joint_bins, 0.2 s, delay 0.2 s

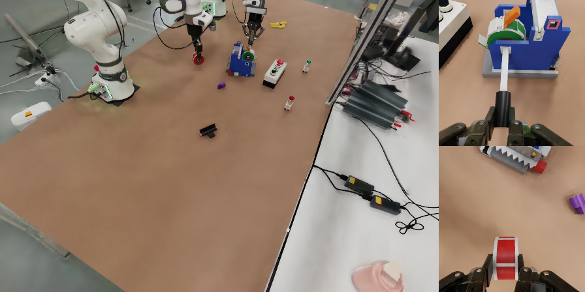R joints -8 -15 66 -153 28 151 -12, 254 -169 127, 9 9 -99, 74 -68 1, 34. L joints -60 15 18 -137 -101 159 123, 424 157 90, 18 -58 -80, -95 -33 2, 20. Camera 859 -1163 863, -24 55 -80, 88 47 6

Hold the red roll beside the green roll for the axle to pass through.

119 124 124 151 121 99 136 0 128 128 128 128 128 128 128 1
